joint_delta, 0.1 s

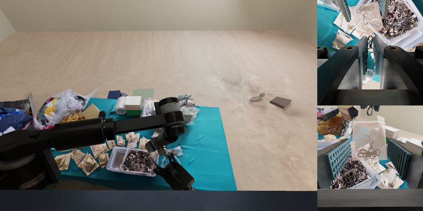R joints -76 63 -73 79 -45 -51, 424 3 174, 77 61 -21, 64 -75 15, 52. L joints 20 107 -57 131 -93 -109, 444 27 234, 33 22 -92, -55 84 0, 7. Torso joints 42. Base. Camera 109 -2 908, 66 0 -75, 0 -100 1

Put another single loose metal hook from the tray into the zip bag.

R500500500500500500496 L522501488535500485496 B500500500
